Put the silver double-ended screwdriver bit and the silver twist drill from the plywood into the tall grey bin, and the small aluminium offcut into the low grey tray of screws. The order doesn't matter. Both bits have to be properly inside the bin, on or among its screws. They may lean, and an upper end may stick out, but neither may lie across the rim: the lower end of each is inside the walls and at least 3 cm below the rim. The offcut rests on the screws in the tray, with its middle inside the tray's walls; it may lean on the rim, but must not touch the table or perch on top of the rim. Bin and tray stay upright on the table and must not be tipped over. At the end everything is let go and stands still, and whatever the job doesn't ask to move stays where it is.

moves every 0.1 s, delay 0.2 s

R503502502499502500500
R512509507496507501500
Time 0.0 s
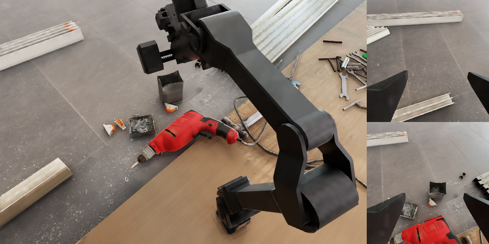C554 R493589369471565570592501538086 L391587315463561570588498548086

R526517514493516503500
R540526518489524505500
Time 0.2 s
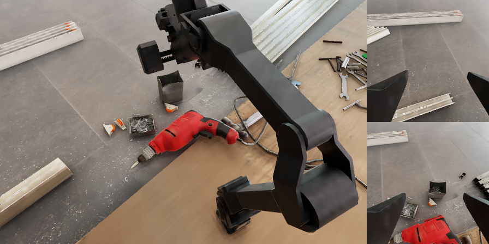C554 R495590370472566570593501535086 L391587315463561570588498548086

R553534519486530507500
R565540518485536508500
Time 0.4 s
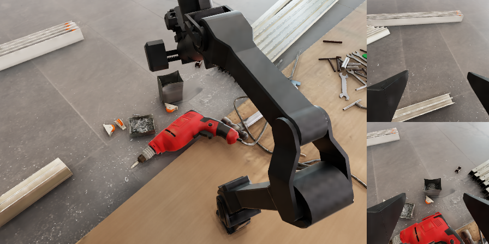C554 R502595373481570569598507520086 L391587315463561570588498548086

R575544512484542510500
R583546504484547511500
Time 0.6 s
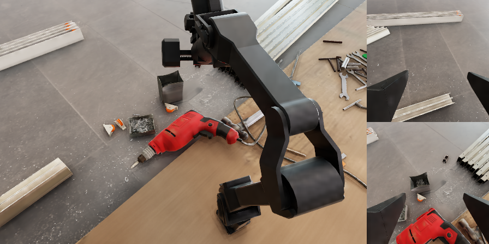C554 R515603377494576564599513495086 L391587315463561570588498548086

R586548493484550511500
R586548481485551511500
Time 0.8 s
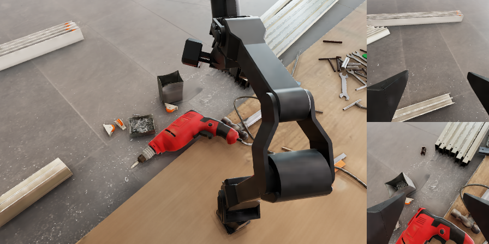C554 R532612378507583555591518462086 L391587315463561570588498548086

R584547470487552511500
R578545461488552510500
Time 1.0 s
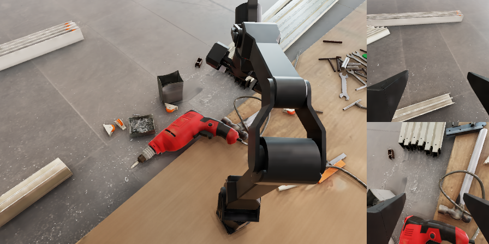C554 R550622374518589541570518430086 L391587315463561570588498548086

R569542453489551509500
R557537449491548508500
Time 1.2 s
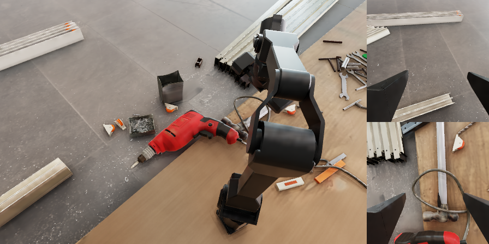C554 R566631366524594525538514409086 L391587315463561570588498548086

R546532449492543507500
R535527453493537506500
